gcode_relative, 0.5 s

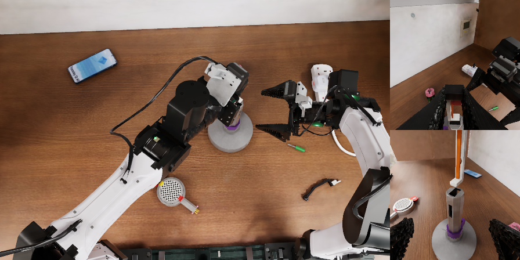R 345 -151 204, 25 93 -25, 97 -26 0, 88. L 362 -80 316, 66 -70 -26, -73 -69 0, 21. Camera 33 24 906, 35 0 -94, -4 -100 -1

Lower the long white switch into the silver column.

T1 G91 G1 X0.0 Y0.0 Z0.0 A0.0 B0.0 C0.0 S87.7
T2 G91 G1 X-1.9 Y-1.0 Z-8.0 A0.0 B0.0 C0.0 S7.1
